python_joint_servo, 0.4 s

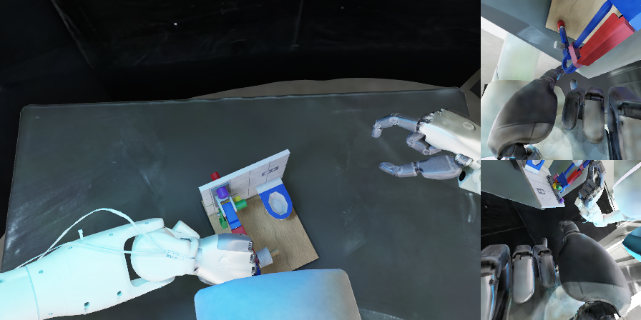R joints 51 -85 40 108 -71 8 21, 424 -214 340, 4 78 -63, -97 -13 -22, 45, tips -47 -68 201, -42 -121 200, -20 -77 98, -1 -80 91, 17 -86 81. L joints 105 -57 -37 124 -131 -22 21, 234 17 178, -3 -42 -91, 7 -91 42, 26, tips -46 80 195, -44 114 195, -20 75 101, 1 78 94, 18 84 83. Camera 176 51 1037, 33 -2 -94, -6 -100 0
right.servo_j([0.895, -1.483, 0.705, 1.882, -1.241, 0.144, 0.370])
right.gripper.move(0.045)
right.move_thumb(-0.047, -0.068, 0.201)
right.move_index(-0.042, -0.121, 0.200)
right.move_middle(-0.020, -0.077, 0.098)
right.move_ring(-0.001, -0.080, 0.091)
right.move_little(0.017, -0.086, 0.081)
left.servo_j([1.833, -0.999, -0.639, 2.161, -2.293, -0.379, 0.370])
left.gripper.move(0.026)
left.move_thumb(-0.046, 0.080, 0.195)
left.move_index(-0.044, 0.114, 0.195)
left.move_middle(-0.020, 0.075, 0.101)
left.move_ring(0.001, 0.078, 0.094)
left.move_little(0.018, 0.084, 0.083)

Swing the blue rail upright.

right.gripper.move(0.048)
left.servo_j([1.787, -0.948, -0.645, 2.129, -2.328, -0.394, 0.323])
left.gripper.move(0.029)
left.move_thumb(-0.045, 0.081, 0.195)
left.move_ring(0.000, 0.078, 0.094)
